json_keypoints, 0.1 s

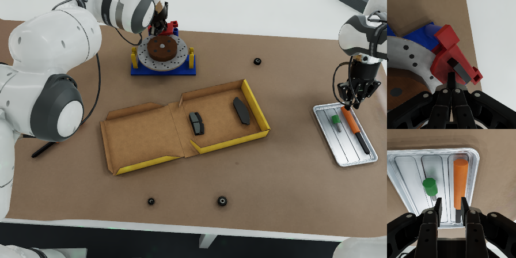R 540 -537 72, -41 -11 -91, 20 -98 3, 29. L 818 126 113, 41 -14 -90, 85 -29 43, 0. Camera -9 7 837, 49 -1 -87, 4 -100 4
{"right": {"points": [589.0, -523.5, 181.1, 535.2, -512.9, 71.6, 545.0, -561.0, 73.2]}, "left": {"points": [768.9, 142.6, 220.8, 826.5, 123.1, 116.9, 809.4, 128.9, 108.2]}}

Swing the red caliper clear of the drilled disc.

{"right": {"points": [606.5, -537.5, 166.3, 542.2, -526.5, 62.6, 553.1, -575.2, 62.7]}, "left": {"points": [788.9, 144.4, 215.3, 853.7, 124.0, 115.9, 837.1, 129.3, 106.0]}}
